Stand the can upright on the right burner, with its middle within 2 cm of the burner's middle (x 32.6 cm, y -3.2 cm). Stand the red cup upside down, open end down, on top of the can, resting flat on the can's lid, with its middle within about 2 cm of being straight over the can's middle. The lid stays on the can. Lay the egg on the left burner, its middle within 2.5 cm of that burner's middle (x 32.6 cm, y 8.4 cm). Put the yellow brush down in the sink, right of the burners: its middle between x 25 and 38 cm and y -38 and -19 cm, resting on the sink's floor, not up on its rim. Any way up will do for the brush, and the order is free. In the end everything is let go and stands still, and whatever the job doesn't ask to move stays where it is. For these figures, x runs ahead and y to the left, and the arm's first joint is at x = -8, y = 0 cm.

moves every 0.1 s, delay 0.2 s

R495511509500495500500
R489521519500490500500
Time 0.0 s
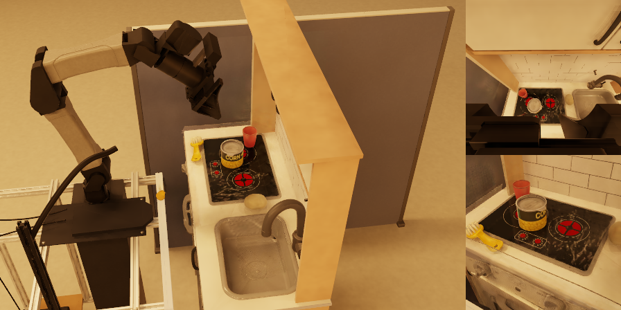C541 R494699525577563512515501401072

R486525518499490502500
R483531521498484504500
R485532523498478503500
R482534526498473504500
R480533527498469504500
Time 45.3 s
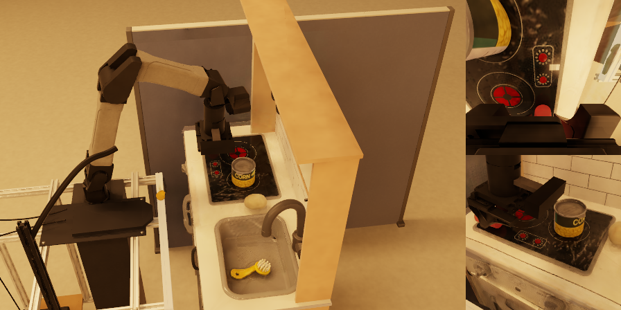C541 R488752555496599512401498485041

R500500500500500500475
R500500500500500500475
R501488497496497499490
R502476494492493497490
R508468491487488493490
R516466488483485488490
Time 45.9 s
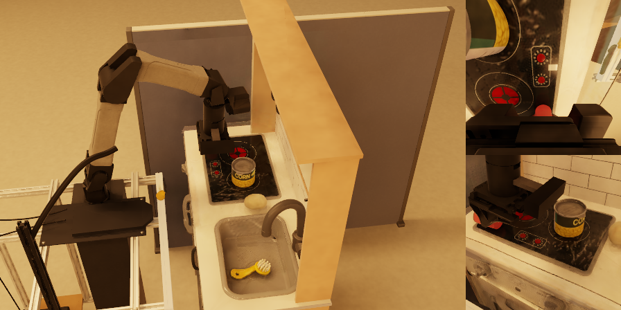C541 R486751554493599511401495485034

R515471486481482487490
R514475483479481487490
R515478481478481486490
R515478480478481486490
R515478479478481485490
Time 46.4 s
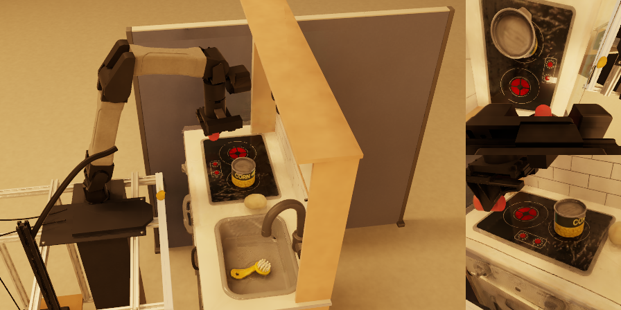C541 R489740550502600493406500467034

R515476479479481485490
R515474478479481483490
R516469479481481481490
R516466479482481480490
R511469477481481481490
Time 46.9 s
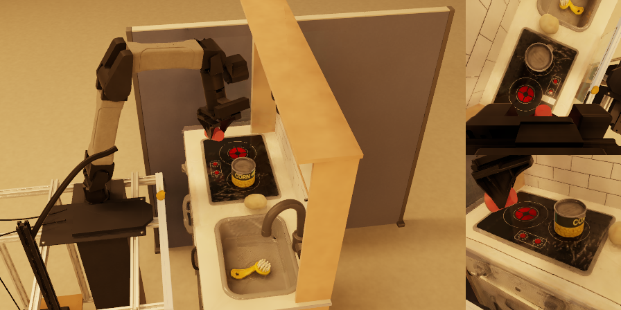C541 R493737544519594472416500445034

R510474476481481482490
R508476476480482483490
R507477476480482483490
R507477477481482483490
R505478477481482484490
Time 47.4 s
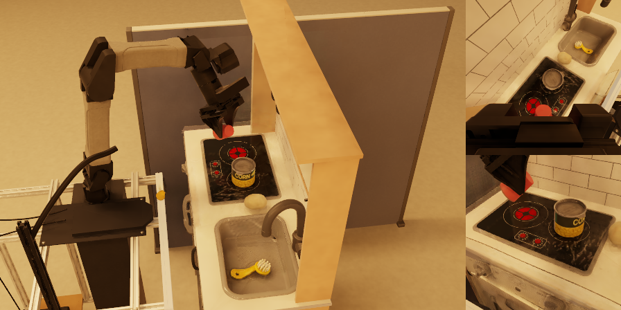C541 R499730538548580464432508427034

R504480477481482484490
R504482476482482484490
R503485476482483485490
R502488475483483486490
R502491476483483486490
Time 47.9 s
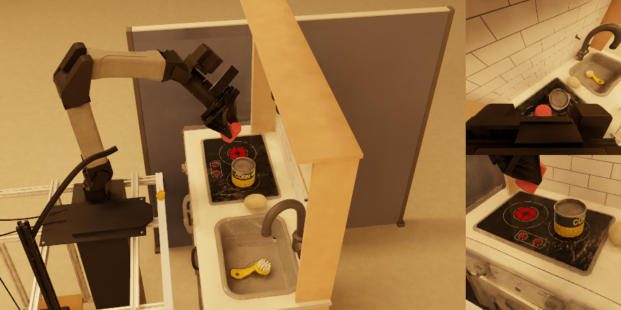C541 R505726533576557469455511412034

R503495480485482486490
R503498484486481486490
R503502486487480486490
R504504489488480486490
R505507491490479486490
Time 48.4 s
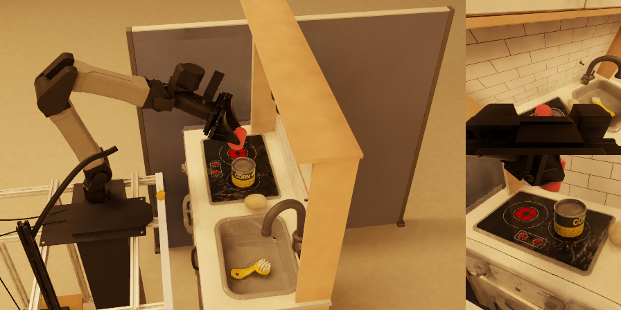C541 R509724525593530478475508404034

R504509495491479487490
R502510499493483491490
R501516504494486497490
R500514505497489498490
R501510502498492497490
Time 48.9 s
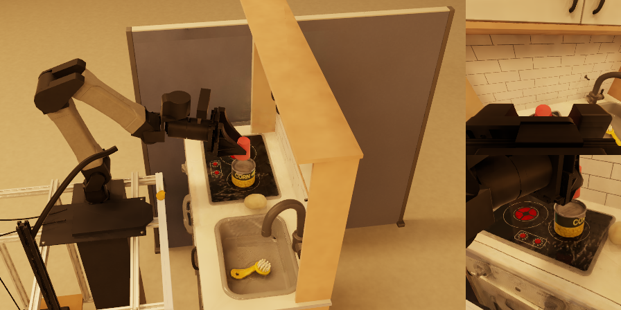C541 R512727519599509495495502400034

R500508501499494497490
R500508500499495498490
R500507499499496498490
R500507498499496497490
R500505499500497498490
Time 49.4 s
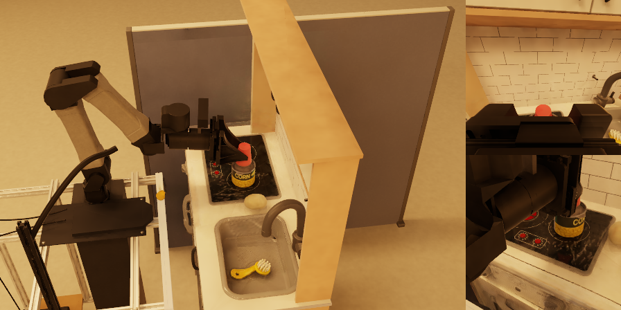C541 R513731519600505503503500400034

R499504500
hold
hold
hold
hold
